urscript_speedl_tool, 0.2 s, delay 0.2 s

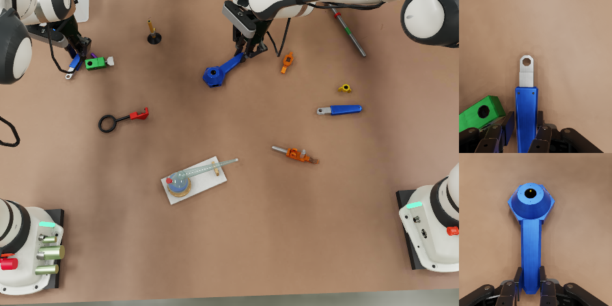R 18 1048 706, -36 89 -28, -63 -1 77, 24. L -493 1044 712, -3 99 -13, -93 2 36, 33. Camera 1067, -2 94 34, 100 2 0

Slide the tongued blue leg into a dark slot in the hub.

speedl(in_tool([0.002, -0.001, 0.001, 0.00, 0.00, 0.00]), a=5) # right
rq_move(254) # right
speedl(in_tool([0.000, 0.001, 0.001, 0.00, 0.00, 0.00]), a=5) # left
rq_move(161) # left
